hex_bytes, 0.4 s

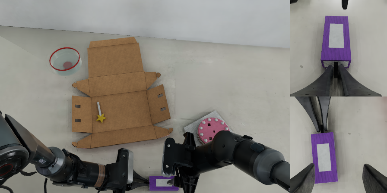R 74 643 155, -43 90 2, 12 4 99, 57. L -7 691 132, 79 61 -1, 0 -1 -100, 5. Camera 713, 0 86 51, 100 0 0

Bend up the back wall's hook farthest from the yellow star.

868A8978A77489FA3C8649007D67128827FA79FFE8
